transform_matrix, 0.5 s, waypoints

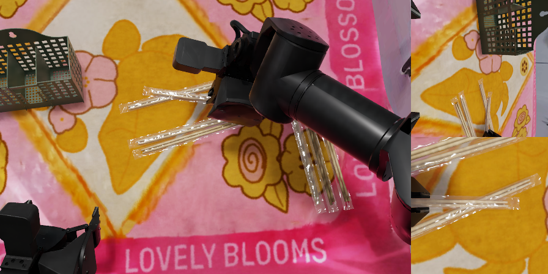R 567 -31 17, 6 34 -94, 99 -15 0, 10. L 354 229 93, 78 -13 -61, -13 -99 3, 105. Camera 206 -1 952, 29 -1 -96, -3 -100 0
right matrix: 0.143 0.988 0.056 0.567 0.928 -0.154 0.340 -0.031 0.344 0.004 -0.939 0.017; gripper: 0.010
left matrix: 0.606 -0.134 0.784 0.354 -0.057 -0.990 -0.125 0.229 0.793 0.031 -0.608 0.093; gripper: 0.105

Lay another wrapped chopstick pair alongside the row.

right matrix: 0.144 0.988 0.057 0.567 0.928 -0.155 0.339 -0.031 0.344 0.004 -0.939 0.050; gripper: 0.000
